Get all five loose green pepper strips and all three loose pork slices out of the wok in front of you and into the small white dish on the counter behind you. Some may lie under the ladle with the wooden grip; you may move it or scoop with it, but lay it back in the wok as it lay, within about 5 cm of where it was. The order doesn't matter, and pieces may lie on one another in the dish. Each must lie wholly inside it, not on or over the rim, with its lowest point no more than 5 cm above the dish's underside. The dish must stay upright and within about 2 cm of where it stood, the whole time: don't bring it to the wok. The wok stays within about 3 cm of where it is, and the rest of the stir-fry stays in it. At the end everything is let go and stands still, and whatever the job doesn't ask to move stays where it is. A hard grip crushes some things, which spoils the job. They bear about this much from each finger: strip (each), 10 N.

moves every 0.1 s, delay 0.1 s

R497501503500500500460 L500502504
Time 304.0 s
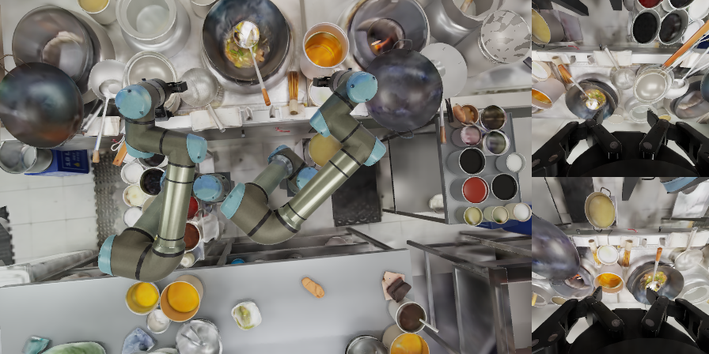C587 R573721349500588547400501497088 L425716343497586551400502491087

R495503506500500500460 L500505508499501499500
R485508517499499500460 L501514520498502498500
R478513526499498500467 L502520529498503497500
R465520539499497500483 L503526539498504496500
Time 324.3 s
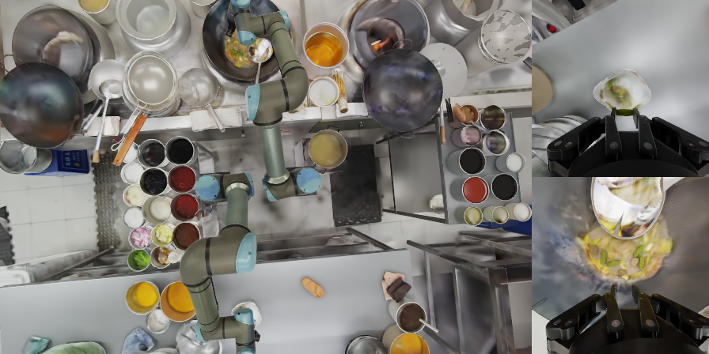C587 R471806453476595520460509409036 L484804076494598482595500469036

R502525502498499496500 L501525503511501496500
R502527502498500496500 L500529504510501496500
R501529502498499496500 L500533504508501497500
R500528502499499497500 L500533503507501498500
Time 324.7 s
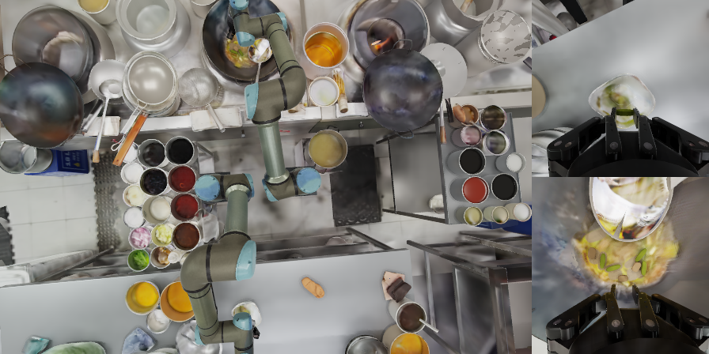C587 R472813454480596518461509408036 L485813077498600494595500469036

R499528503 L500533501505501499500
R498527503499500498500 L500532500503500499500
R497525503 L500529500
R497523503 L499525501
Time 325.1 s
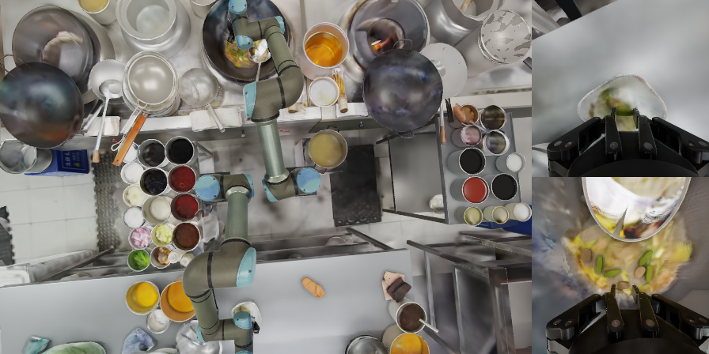C587 R471823455483597517462509408036 L485826078500600500595500468036

R498517502 L499517501
R499512502 L499511501
R499507501 L500505500500501500510
R499506501 L500503500500501500510
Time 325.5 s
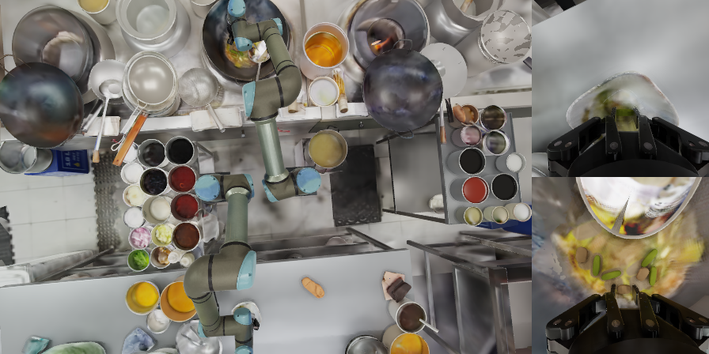C587 R471827455483597516462509408036 L485831078500600500595500468037

R500505500499500500464 L500501500500500500509
R500505500499500500464
R500504500500500500466 L499497500
R500504500500500500477 L499493500
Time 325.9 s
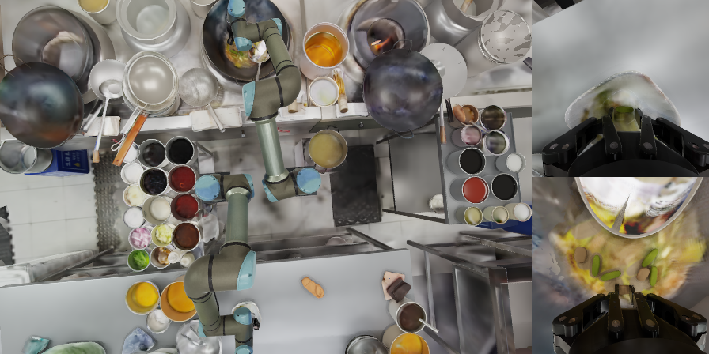C587 R471828456483597516462509408023 L485831078500600500595500468046

R501499499500500500477 L499479500
R502493498499500500477 L499467500
R506477495499503499490 L496450502500503500500
R510462493498505498490 L493442504500506500500
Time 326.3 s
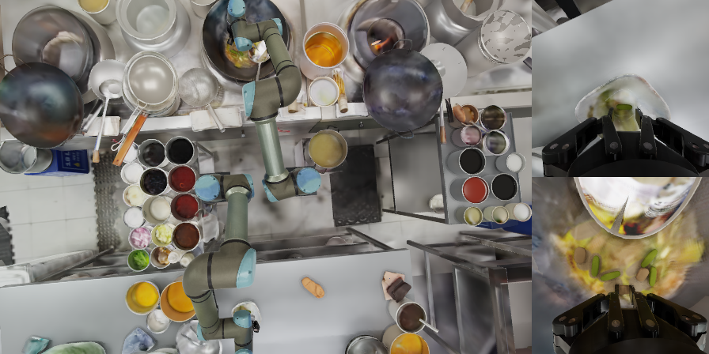C587 R471827455484597516462508408023 L485824079500600501595500468046

R517446489497511495490 L486437509499511500500
R520440487495514493490 L481440514499514500500
R520441488496516492490 L479451516500516500500
R517449489496514493490 L481461515500515500500
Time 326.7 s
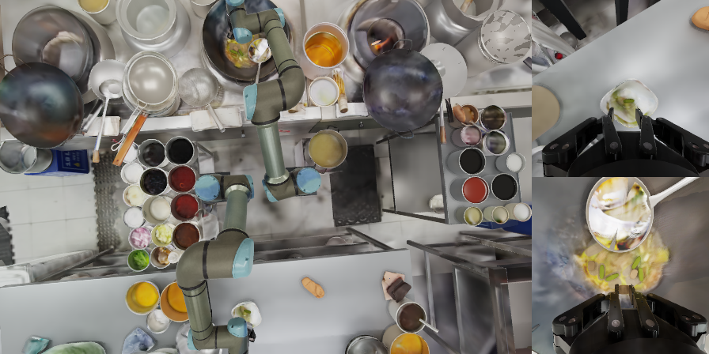C587 R478806450494599511448506415023 L479800083500600500588500453046

R511467493498510495490 L487477511500510500500
R507478496499506497490 L492485507499506500500
R502491499 L496494503
R501494500 L498496501
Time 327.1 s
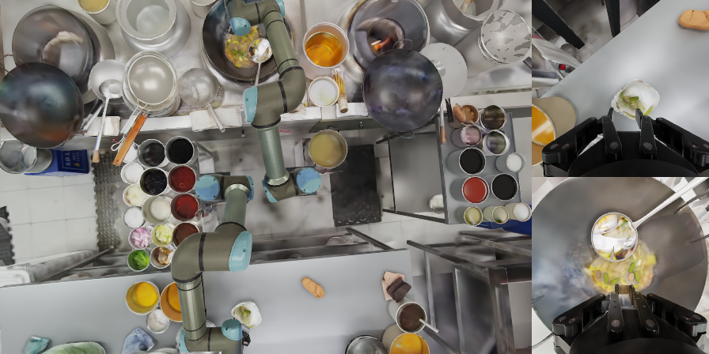C587 R481797448500600509441507420023 L476794086500600500583500445046

R500497501 L499498500
R500498501
hold
hold
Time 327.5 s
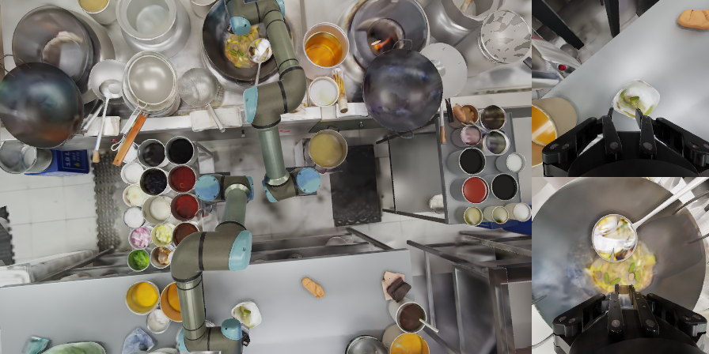C587 R481797448499600510441507420023 L475794086500600500583500444046

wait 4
R503496498500501500490 L497497502500501500500
R506492495500502500490 L495493504500502500500
R521484484500507501490 L483485514500506500500
R533479475499510501490 L474479523501509500500
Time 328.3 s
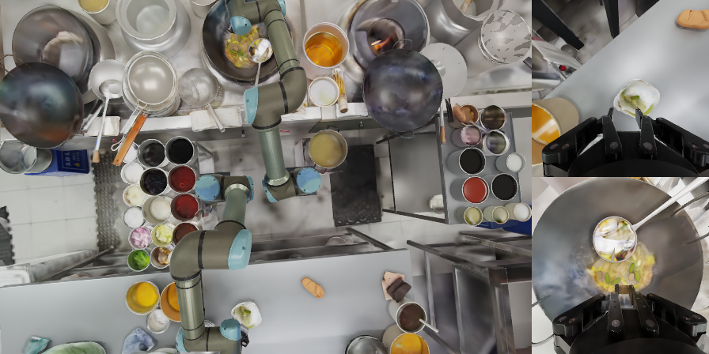C587 R483794446500600510438508422023 L474792088500600500582500442046

R554475460499515502490 L456476538500514500500
R565477451499517502490 L446477547500517500500
R577482440498520502490 L435482557500521500500
R579484438498520501490 L433485558500521500500
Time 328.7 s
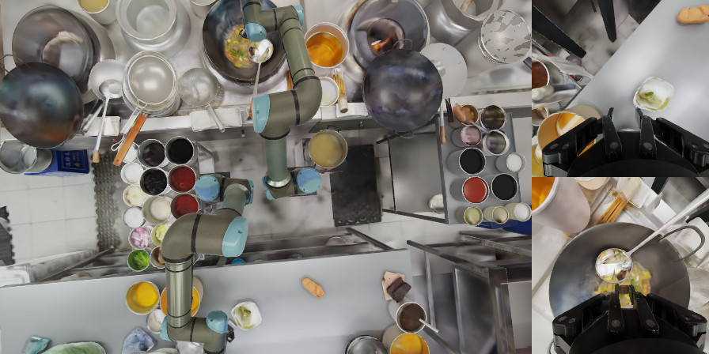C587 R506785429499600509423505436023 L455783104500600500568500427046

R582488436498521501490 L432490561500522500500
R582491435498521502490 L432492562500522500500
R582493435498521502490 L432495563500523500500
R581495434498521502490 L433497563500522500500
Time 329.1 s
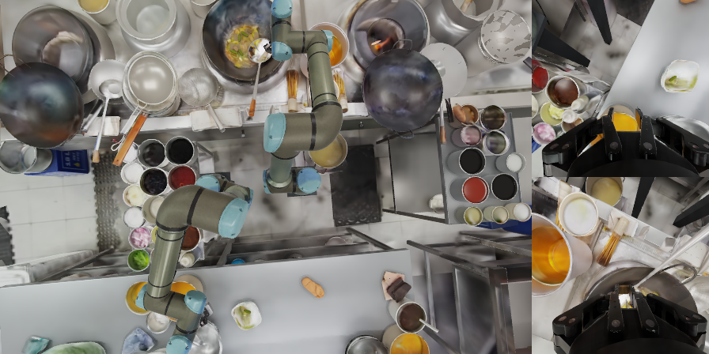C587 R535781405499600507409502458023 L430779127500600500545500411046

R580497434498521501490 L434498564500523500500
R580498433499521501490 L435499565500523500500
R579499432498522501490 L436500567500524500500
R579499432498522501490 L438501567500524499500
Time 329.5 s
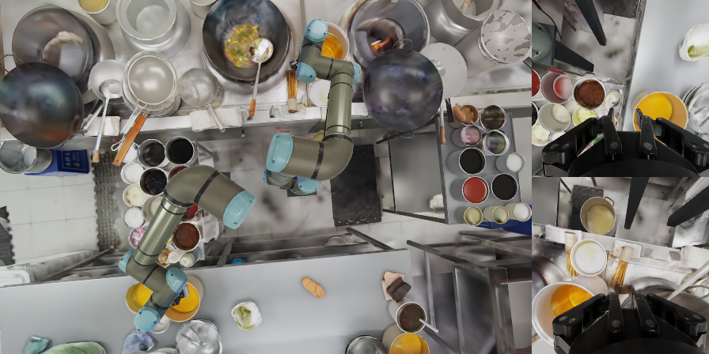C587 R565779380500600505401501484023 L406779151500600500517500401046

R578500431498522501490 L440501569500525499500
R578500430499522501490 L441501570500525499500
R576501428499524501490 L444501573500526500500
R574501428498524501490 L446501574500527500500
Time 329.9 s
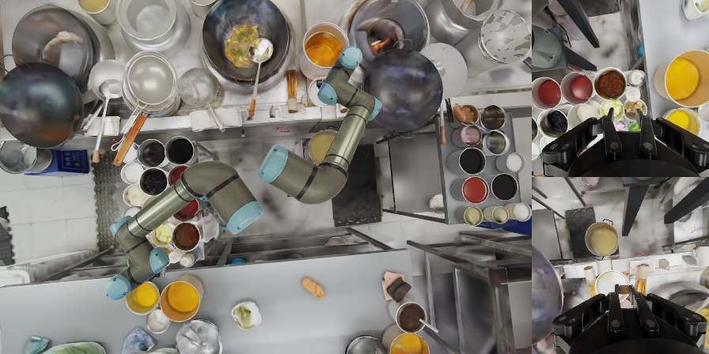C587 R594778355500600504401500513023 L385779177500600499484499401046

R572501426498525501490 L450501577500529500500
R571501424498526501490 L453501579500529500500
R568501421499528501490 L459501582500530500500
R566502419499529501490 L463501584500531500500
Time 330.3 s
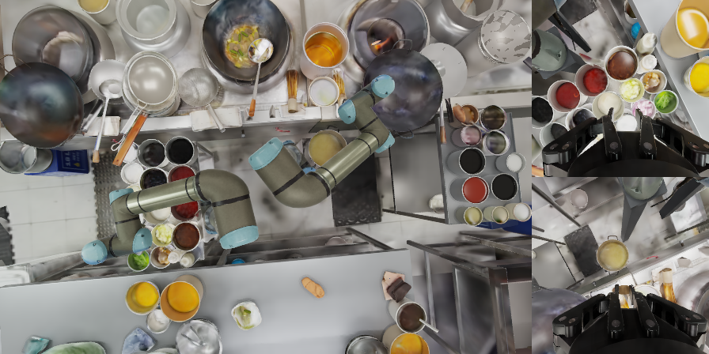C587 R617778330500600502409500541023 L369779202500600499453499411046

R560502415499531501490 L471501587500533499500
R557502413499532501490 L476501589500534499500
R548501408499535500490 L486501590500534499500
R543501406499536500490 L491501591500534500500
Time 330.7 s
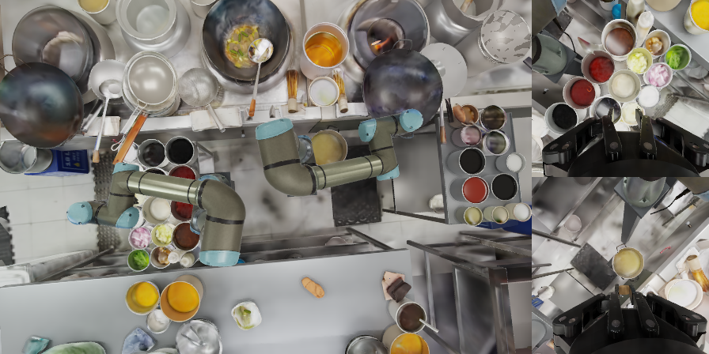C587 R641778295501600501436500577023 L358779238500600500418500443046

R531502401500539500490 L501501592500534500500
R524502399500539501490 L507501592500534500500
R510502397501540501490 L516501590500532500500
R502501397500540501490 L521501589500531500500
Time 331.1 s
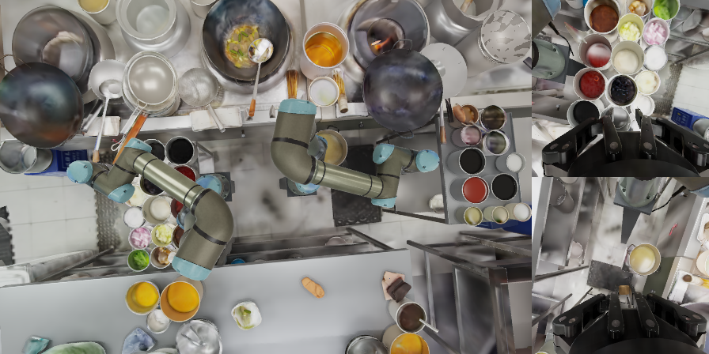C587 R650778258501600500480500598023 L361779272500600500402500482046

R487502398500540500490 L528501587501529500500
R479502400500539500490 L532501586501529500500
R465502403501537500490 L538501584501527500500
R458502406501535500490 L540501583500526500500
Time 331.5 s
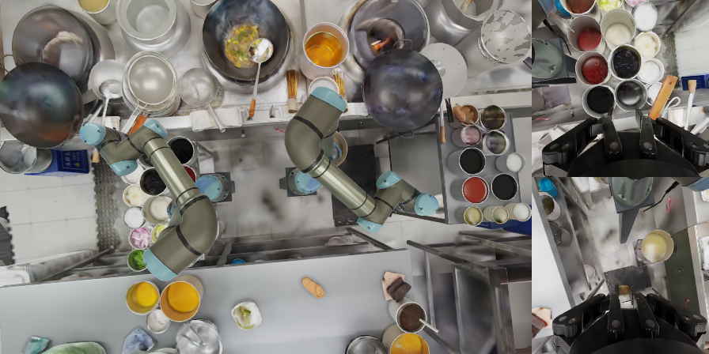C587 R643778220501600499530500595023 L372779303499600501402499519046

R447502411501532500490 L543501582500524500500
R441502415501530501490 L545501581501524500500
R435502419501528501490 L547502580501523501500
R432502422501526500490 L548502579501522501500
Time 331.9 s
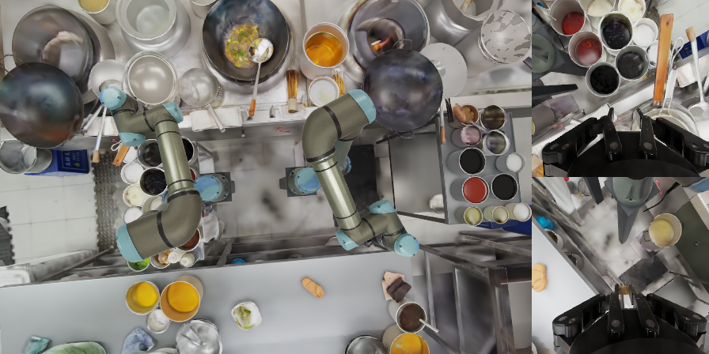C587 R622778189500600500565500576023 L389779333500600502412499548046

R428502425500524500490 L550502578501521501500
R426502428500523500490 L550502577501521500500
R423502430500523500490 L552502576501520500500
R421502432501522500490 L552503576501520500500
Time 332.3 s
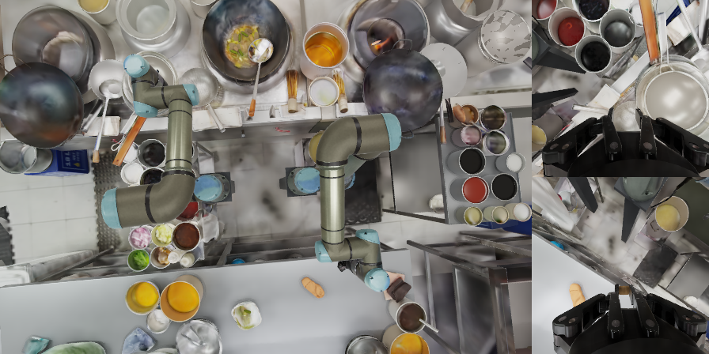C587 R598778165500600499582501557023 L405779358500600504426497567046

R420503433501521500490 L553504575501519501500
R419504434501520500490 L553505576501520501500
R418506436500519500490 L554507575501519500500
R418506437499519500490 L554508575501519500500
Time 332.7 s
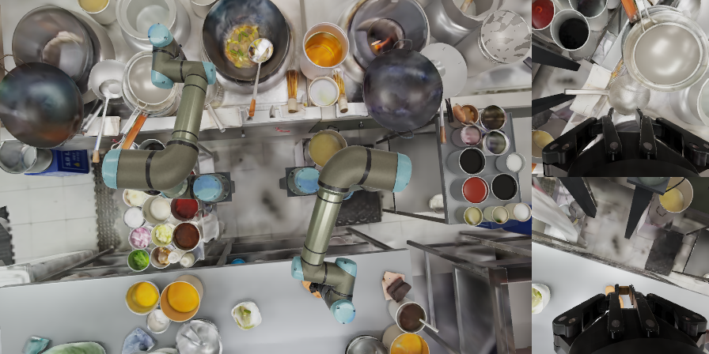C587 R564778138500600499595501530023 L428780389500600506448495585046

R417508438499519500490 L555510574501518499500
R417510439499519500490 L554511574501519499500
R416513439499518500490 L554515573501519498500
R416515440498518500490 L555517572502519498500
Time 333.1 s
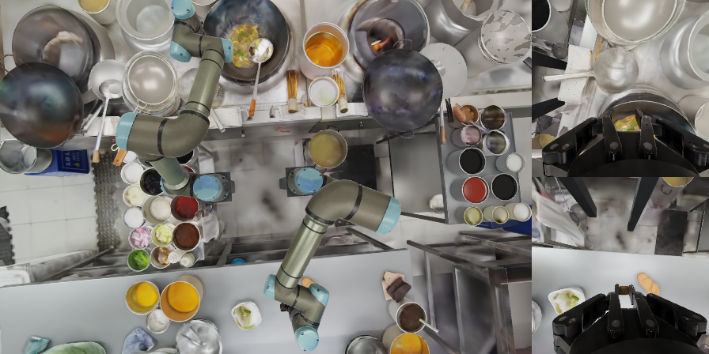C587 R537780118499600497600502509023 L446783413503600507466494594046

R416519441496518500490 L555523571502518496500
R417523442495518500490 L555526570502518495500
R421531445494518500490 L551534566502517493500
R424536448493517500490 L549539561502517492500
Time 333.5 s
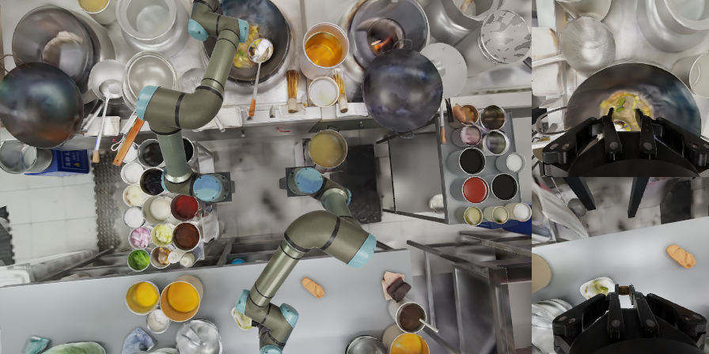C587 R502787094496600491599502484023 L469791442511599509491492599046

R441541460492514500490 L537543547502513491500
R455541469491511500490 L528541535501511491500
R476533484494507500490 L514531518501506493500
R486524491496504500490 L507521511500503495500
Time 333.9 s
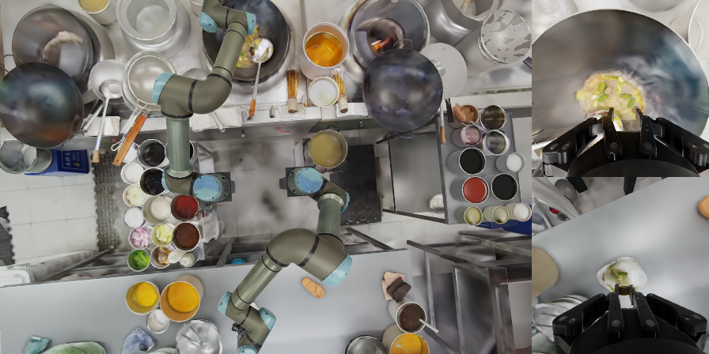C587 R485799083494598482595501470023 L480803455522597508504491599046

R497513498 L501510503
R499509500 L500507501
R501506502 L498503500
R501506502 L498503500
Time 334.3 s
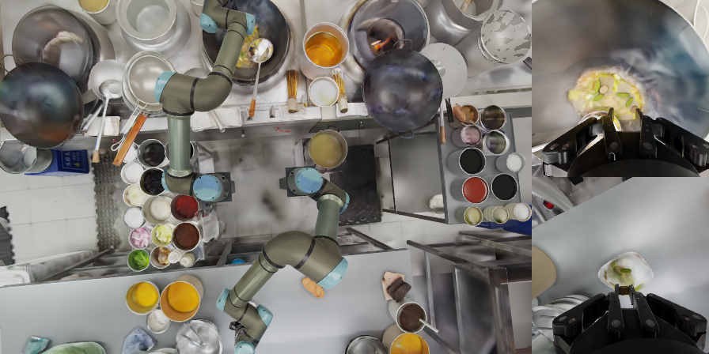C587 R483802081493598479595500468023 L481807457526596508505490599046

R501504501 L498503500
L498503500
L499503500
hold
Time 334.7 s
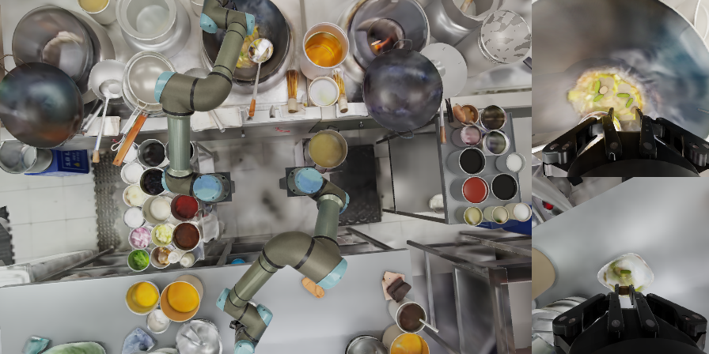C587 R483803081493598480595500468023 L481807457525596508505491599046

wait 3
R500502500501500500490 L500501500500500501500
R500504500502500499490 L500503500500500502500
R500511500505500498490 L499508501500500505500
R501516500508500498490 L500512501500499508500
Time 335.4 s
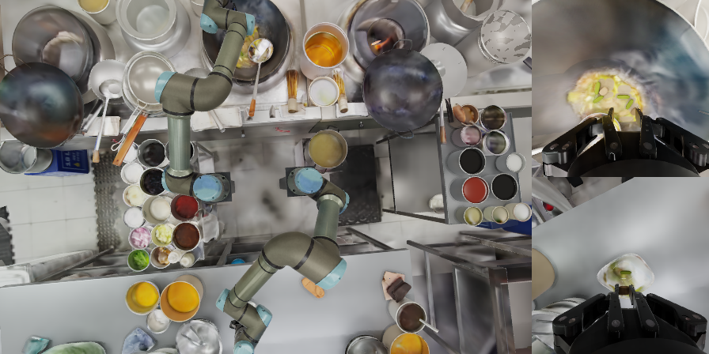C587 R483805081495598482595499468022 L480809457523597508505491599046

R501524500511500497490 L500518501500499511500
R502528500511500497490 L500521501501498512500
R501532500509500497490 L500525502500498512500
R501533500507500498490 L500526502500498511500
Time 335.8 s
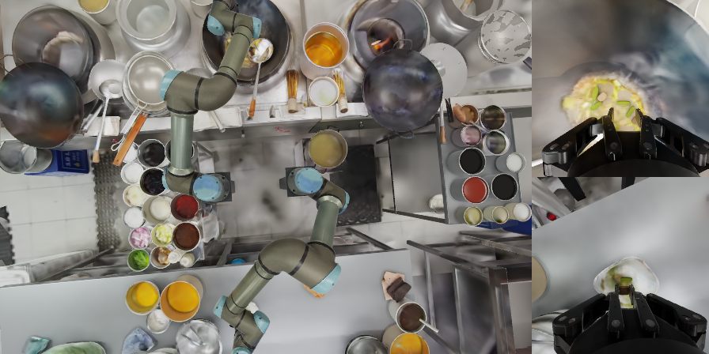C587 R483814081498600495595500467022 L480816457509599509504490599046

R500533500505500499490 L500527502500499509500
R501532500503500499490 L500527502501499506500
R501528500 L501525502500500503500
R500525500 L501523502
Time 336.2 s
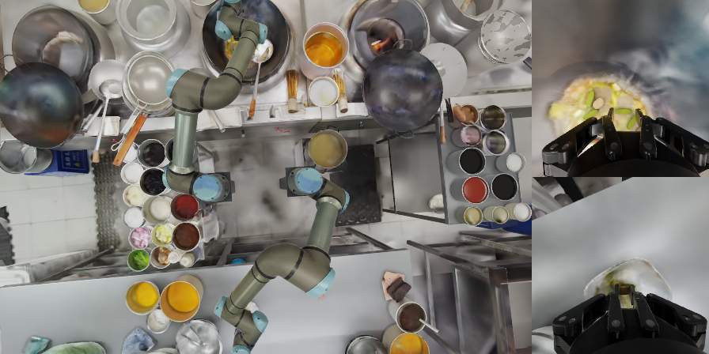C587 R483826081500600500595500467022 L479825458500600510504490599046

R500518501 L501515501
R500511501 L501509501
R500505501500500500514 L501504500
R500503501500500500514 L501504500
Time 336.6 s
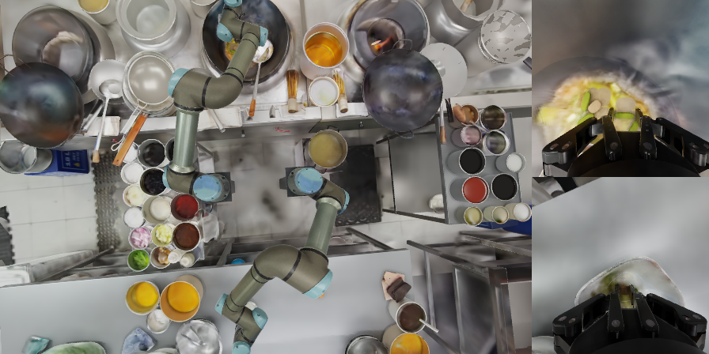C587 R483830081500600500595500467022 L479830459500600509504491599046

R501502501500500500514 L501502500500500501490
R501501501500500500507 L501502499500500501490
R501497501 L501501499500500500491
R500493500
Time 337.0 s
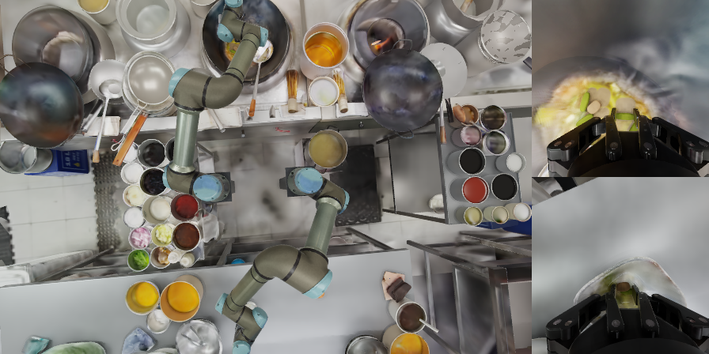C587 R483831081500600500594500467036 L479830459499600510504490599036

R500479500 L501495498
R500466499 L501490497
R503449501500497501500 L497474494500497500500
R506441503500494501500 L495460492501495500500
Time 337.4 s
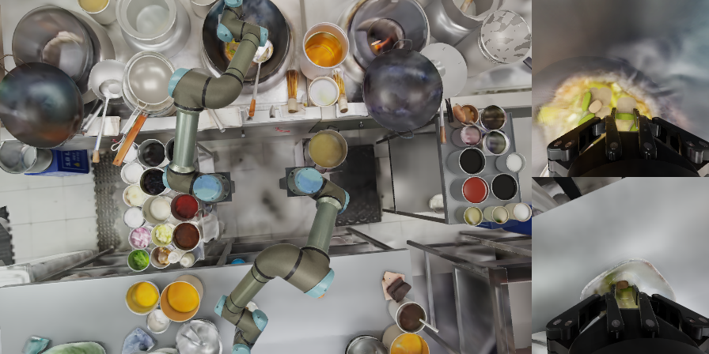C587 R484822082500600500595500468036 L479827458499600509504491600036

R514436508500489501500 L490444486501489499500
R519438512499486500500 L486437481500486499500
R522449514499485500500 L484441480500484498500
R520459513499486500500 L485449482500486498500
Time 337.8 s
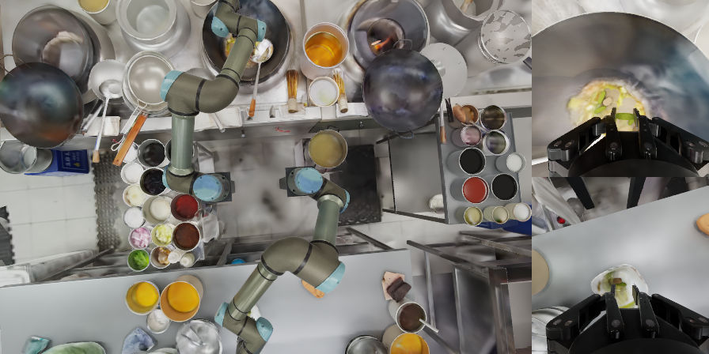C587 R489803085500600500598500481036 L476810453499600509490491599036

R514475509500490500500 L490468488500490499500
R509484506500493500500 L494478493500494500500
R504493502 L498491497
R502495500 L500493499
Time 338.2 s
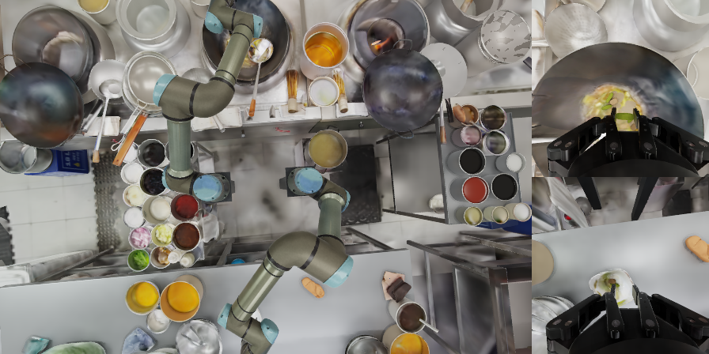C587 R494795088500600500600500493036 L472798449499600509478491597036

R501497500 L500497499
R500497500 L500498500
R500497500 L500498500
R500497500 L500497500
R500498500 L500497500
hold
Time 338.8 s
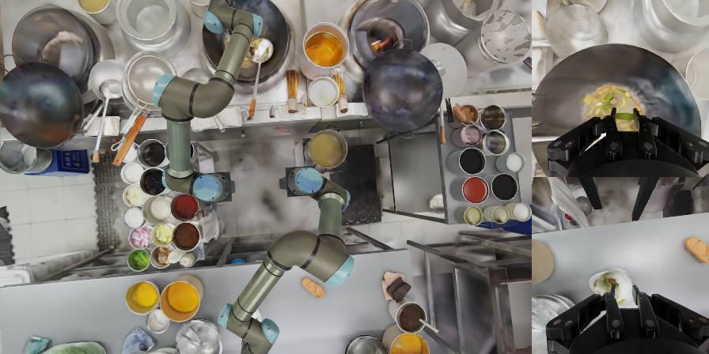C587 R494794088500600500600500493036 L472798449499600509478491597036

hold
hold
R504496502 L498496497500499499500
R507492504 L496493495500498499500
R522484514500497500500 L487484483500495499500
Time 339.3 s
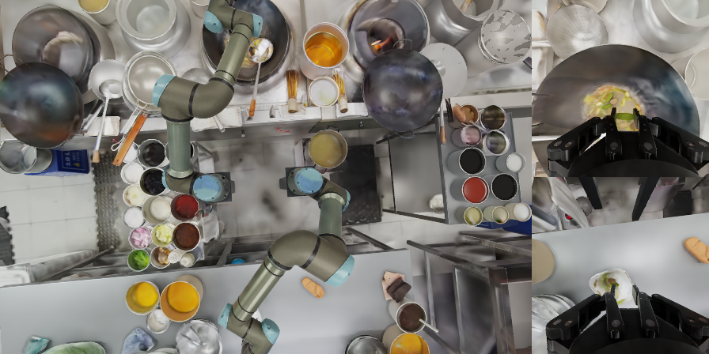C587 R494793088500600500600500493036 L472797448499600509478491597036

R533480522500494500500 L480478473500492499500
R555477537500491500500 L466474455500487499500
R566478545500490500500 L457475444499484498500
R579482555500489500500 L449479433499482498500
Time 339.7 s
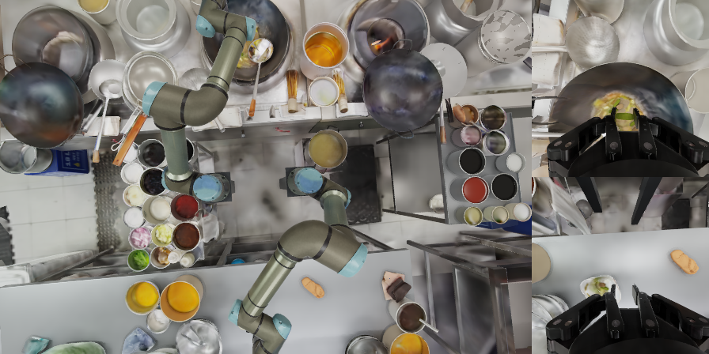C587 R512785100500600500600500503036 L461788434499600509464492593036

R581485557500488500500 L447482429499481498500
R583490559500488500500 L446487427499480499500
R582491559500488500500 L446489426499480498500
R582494560499489500500 L447492426499480498500
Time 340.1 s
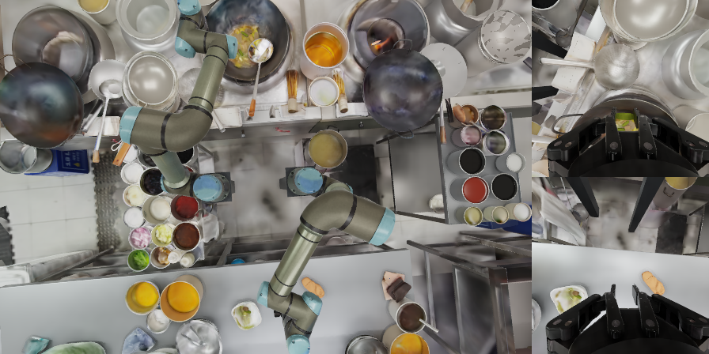C587 R539781119500600500599500516036 L443783411499600507444493583036

R582495561499488500500 L447493426499481498500
R581497562500488500500 L447495426498480499500
R580497563500488500500 L447496425498480499500
R579499565500488500500 L448498424498479499500
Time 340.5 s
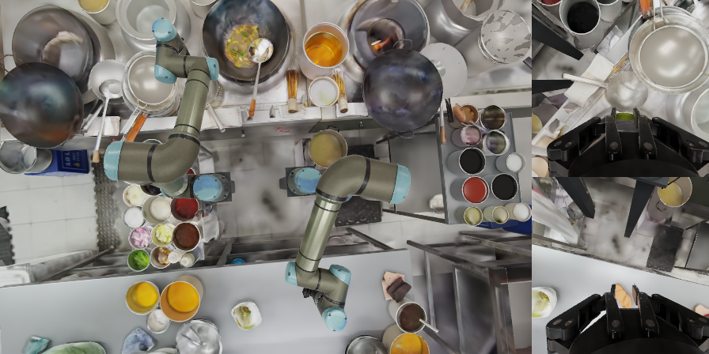C587 R573779144500600500594500533036 L421780381499600505423496564036

R579499566500487500500 L448498424499480499500
R577500567500487500500 L449499424499479499500
R576500568500487501500 L449499423499479499500
R573500572500486501500 L450500422498478499500
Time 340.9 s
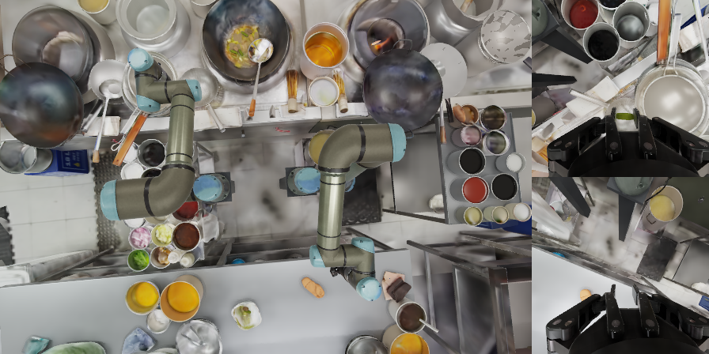C587 R602779168500600499588500548036 L401779353499600504409498542036

R571500574500485501500 L451500422498478499500
R567500577500484500500 L453501421499477499500
R564501579500483500500 L454500420499477499500
R558500584501482500500 L456500419499476499500
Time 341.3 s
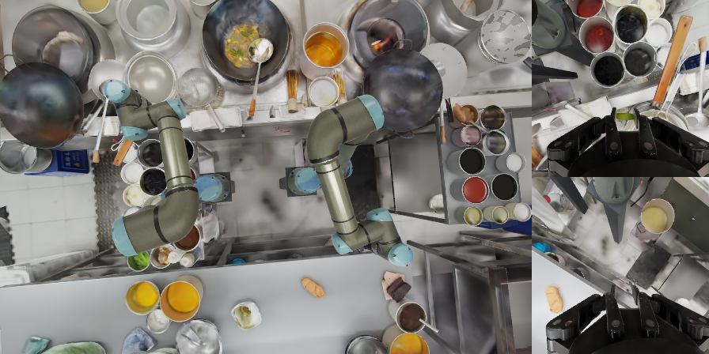C587 R628779195500600499576500565036 L383779324499600502401499514036

R553500588501481500500 L458500418499475499500
R544500592500480500500 L461501417499474499500
R538500594500479500500 L463501416499473500500
R525500598500477500500 L468501414499471500500
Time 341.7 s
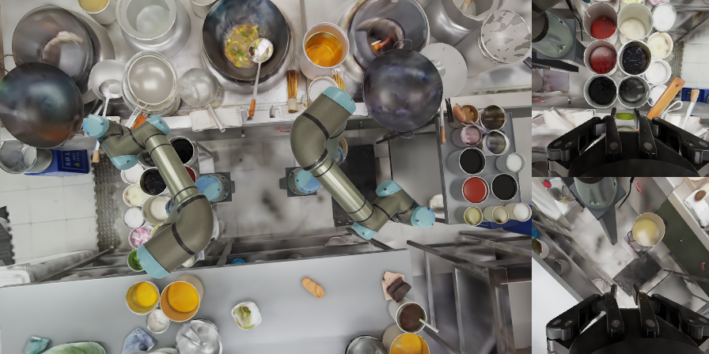C587 R646779228500600500558500582036 L368779295500600500402500482036

R517500600500476500500 L472501412500470500500
R503501602500476500500 L480501410500469499500
R495501602500476500500 L484501409500468499500
R482501600500477501510 L493501409500467500500
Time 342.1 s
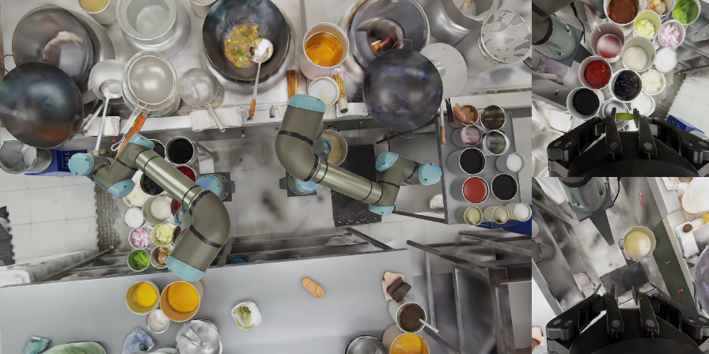C587 R649779265501600500530500595036 L359779262500600500416500445036

R474501598500477500510 L499501409500466500500
R463500594500478500509 L509501409500466500500
R457501592500479500500 L515501409500466499500
R449501588500481501500 L524500412500467500500
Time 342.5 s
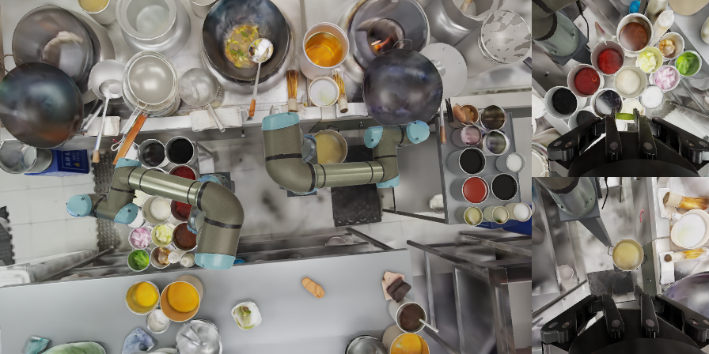C587 R638779301501600500502500600046 L360779228500600500447500415036

R446501586501481500500 L530500414500468500500
R441500583501482500500 L538500417500469500500
R438501582501483500500 L542501418500470499500
R435501580501485500500 L548501422500471500500
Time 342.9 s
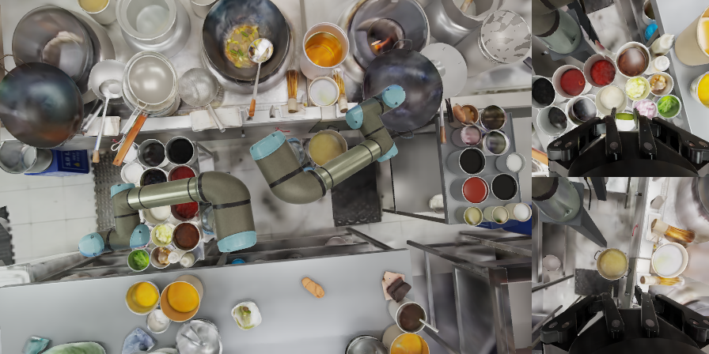C587 R620779328501600501481499598046 L370779201500600500480500402036

R433502578501485500500 L551501424500472500500
R431501576501486500500 L556501427500474500500
R430501575501486500500 L557501429500475500500
R429502574501487500500 L561501432500476500500
